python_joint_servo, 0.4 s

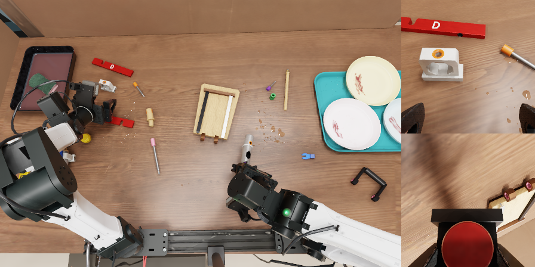R joints 61 64 27 -23 29 -100, 193 -77 90, 64 13 -76, 31 85 41, 42. L joints 29 114 55 13 37 30, 445 375 59, 78 -27 -57, -30 -95 3, 75. Camera 63 38 795, 33 2 -95, -2 -100 -3
right.servo_j([1.057, 1.123, 0.466, -0.395, 0.505, -1.740])
right.gripper.move(0.042)
left.servo_j([0.501, 1.993, 0.966, 0.228, 0.646, 0.519])
left.gripper.move(0.075)

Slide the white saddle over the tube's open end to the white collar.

right.gripper.move(0.000)
left.servo_j([0.552, 2.102, 1.039, 0.341, 0.706, 0.524])
left.gripper.move(0.076)
